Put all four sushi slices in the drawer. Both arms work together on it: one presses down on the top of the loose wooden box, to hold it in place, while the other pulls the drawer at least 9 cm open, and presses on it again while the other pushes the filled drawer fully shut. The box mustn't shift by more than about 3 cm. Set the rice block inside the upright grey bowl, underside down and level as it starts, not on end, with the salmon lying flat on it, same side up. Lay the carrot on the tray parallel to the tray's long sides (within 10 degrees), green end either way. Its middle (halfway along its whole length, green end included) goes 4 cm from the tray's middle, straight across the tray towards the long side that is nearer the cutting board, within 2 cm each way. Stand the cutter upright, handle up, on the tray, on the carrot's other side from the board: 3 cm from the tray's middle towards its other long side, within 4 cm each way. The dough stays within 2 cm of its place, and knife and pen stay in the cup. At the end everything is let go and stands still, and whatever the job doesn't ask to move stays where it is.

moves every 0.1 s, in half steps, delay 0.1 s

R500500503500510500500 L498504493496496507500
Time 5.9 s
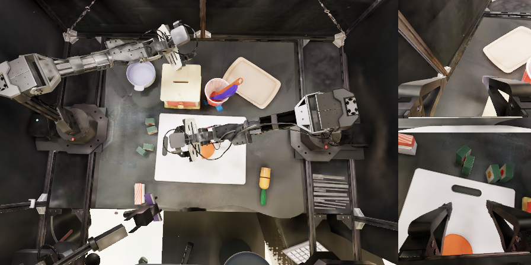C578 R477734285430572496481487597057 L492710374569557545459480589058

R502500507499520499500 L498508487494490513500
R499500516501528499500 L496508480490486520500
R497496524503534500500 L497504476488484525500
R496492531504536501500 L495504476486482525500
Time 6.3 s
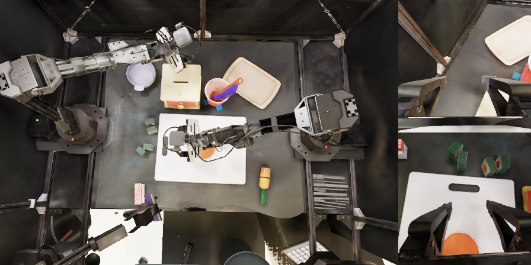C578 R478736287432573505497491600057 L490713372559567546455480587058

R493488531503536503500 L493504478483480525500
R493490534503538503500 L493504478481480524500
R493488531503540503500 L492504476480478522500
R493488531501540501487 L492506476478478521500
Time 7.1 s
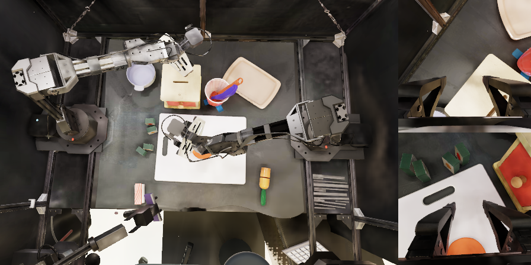C578 R479737297444575536547492588045 L484719364523591536438485577058

R496486531499542504500 L489504479471474514500
R496488531499542504500 L488504484471474514500
R496486531500544506500 L485504487471472511500
R497486533500544506500 L485504487469470510500
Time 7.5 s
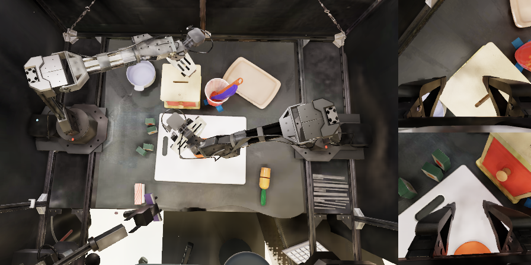C578 R479737302455575549568493573045 L481722360508597521429491570058

R496486534500542506500 L488504484469470510500
R498486538499544504500 L489502482472474507500
R498486544499544504500 L493500480478476504500
R501486547500546506500 L497502489487486502500
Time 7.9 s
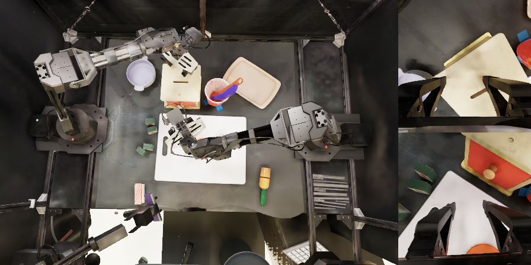C578 R480737306468575558585495553045 L478725356499600503419497558058

R499484548500546506500 L503504497496492499500
R499484543500546506500 L503508503
R499486540502542504500 L503508503
R499484531502532504500 L499510501
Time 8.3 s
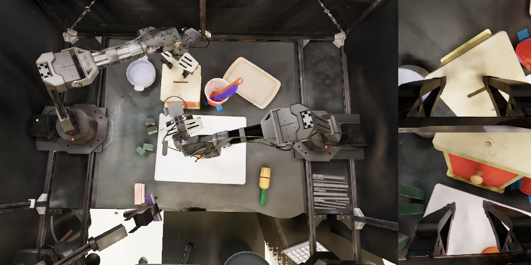C578 R480737312484575564596496529045 L478726355499600500416499555058

R497482530502526504500 L496508502
R499482528502526507500 L496508502
R500484530502528507500 L496508502
R499484528502522504500 L496506502
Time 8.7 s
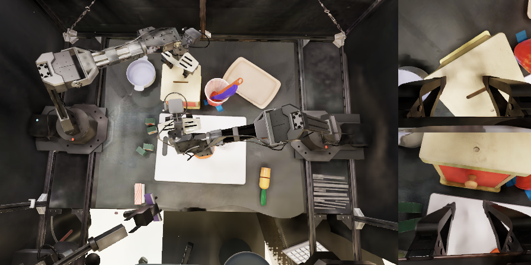C578 R481737315493575565599497513045 L479726355500600500416500555058

R500484527502524504500 L494506500
R500484524503528506500 L494506500
R499482518503520506500 L494506500
R499482516502510504500 L494506500
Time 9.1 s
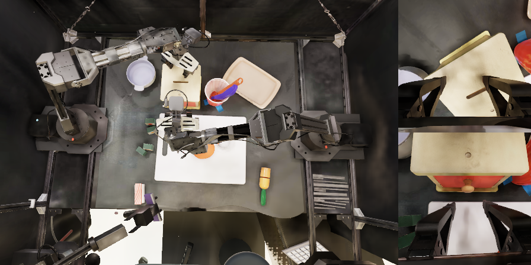C578 R481738317502575566600498500045 L479726355500600500416500555058

R496480513502504504500 L494506500
R495482514502504504500 L494506500
R495482514502504504500 L494506500
R498482514 L496506502
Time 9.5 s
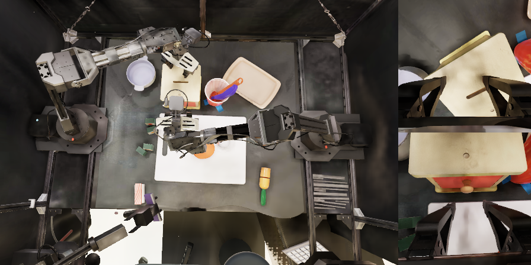C578 R481737317503576565600498498045 L479726355500600500416500555058

R499486513 L494506500
R498486509 L494506500
R497488503 L494506500
R499490501 L496506502
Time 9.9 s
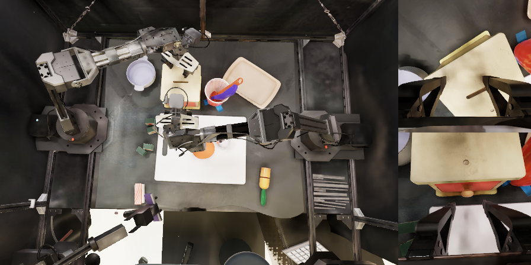C578 R481737319503575566600499497045 L479726355500600500416500555058

R499494499 L494506500
R499494499 L494506500
R499494499 L494506500
R499494499 L494506500
R499496499 L494506500
R499496499 L496506502
R499496499 L494506500
L494506500
L494506500
L494506500
L496506502
L494506500
L494506500
R503508511 L494512500
R505518521 L494518500
R507526531 L494518500
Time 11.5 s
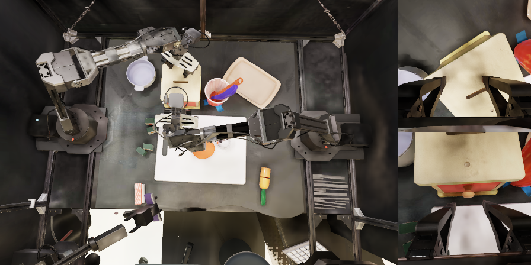C578 R481736319502575566600500497045 L479726355501600500416500555058

R510534536 L494516500
R508530529 L494516500
R508526521 L494516500
R506518511 L494516500
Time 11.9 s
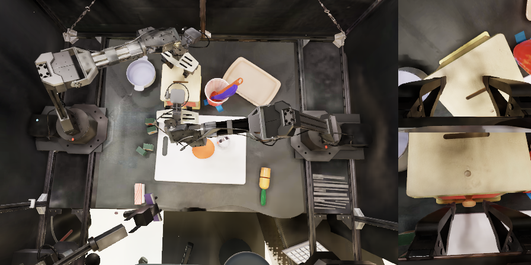C578 R481739324501575566600501497045 L479726355501600501416501555058

R507516507 L494516500
R507516504 L494516500
R509516505 L494516500
R509514505 L494516500
R507514504 L492518500
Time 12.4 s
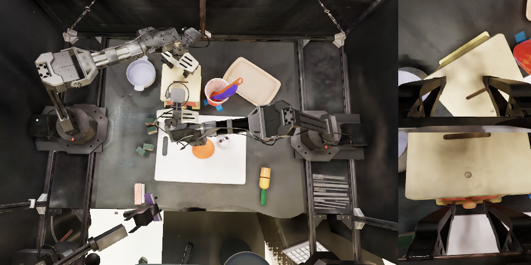C578 R481740325501575566600501497045 L479726355501600501416501555058

R506512505501500496460 L492516500
R503508503500500497460 L492516500
R503508503500500497470 L492516500
R503508500500500497478 L492516500
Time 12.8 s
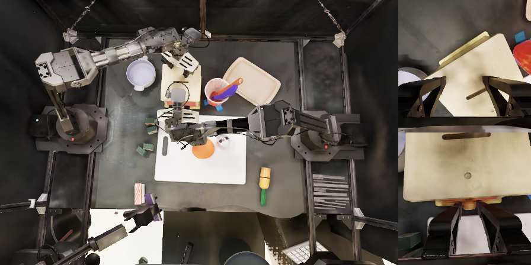C578 R481740325502575566600501497024 L479726355502600501416501555058

R503508500500500497478 L492516500
R503508503500500497478 L492516500
R503508479 L492516500
R501508457 L492516500
R500506435 L492516500
R498506419 L492516500
R497506411 L492516500
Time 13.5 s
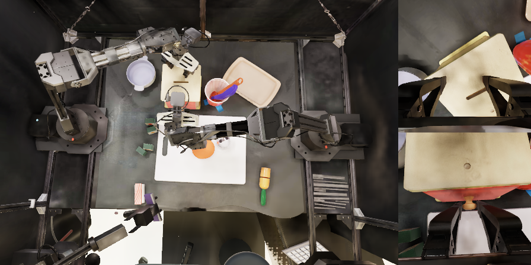C578 R481740321502574567600500496024 L479726355502600501416501555058

R497506414 L492516500
R497506438 L492516500
R496506442 L492516500
R497506446 L492516500
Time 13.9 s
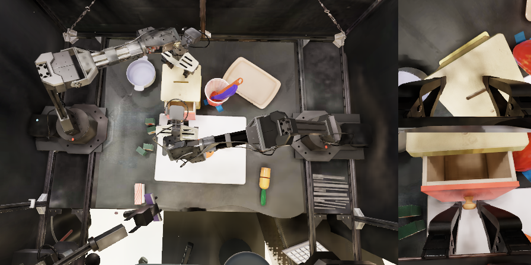C578 R481740310503574567600500496024 L479726355502600501416501555058

R497506443 L492516500
R496506451 L492516500
R496506453 L492516500
R495506458 L492516500
